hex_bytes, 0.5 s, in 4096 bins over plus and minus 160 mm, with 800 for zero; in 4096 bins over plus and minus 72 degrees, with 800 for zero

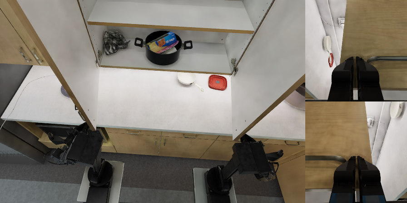R 469 826 364, -25 2 97, 4 100 -1, 2. L -316 828 416, 38 2 92, 2 -100 2, 3. Camera 1183, 2 83 55, 100 -2 0

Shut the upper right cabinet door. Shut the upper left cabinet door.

2F180CCD38036537FAF86343802CDF8016637FFF65
